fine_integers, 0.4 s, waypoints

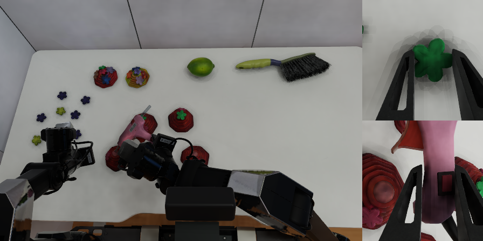R 265 121 107, 73 35 -58, 68 -45 58, 24. L 256 348 23, 49 10 -87, 20 -98 0, 29. Camera -13 -1 846, 42 6 -91, 2 -100 -5
26539,12141,10727,21652,15445,13437,2368,25611,34824,2304,-29702,-3065,-7919,2869

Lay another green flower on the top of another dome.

26389,10682,13520,21660,15261,13442,0,25598,34748,3387,-29762,-2807,-7955,1042
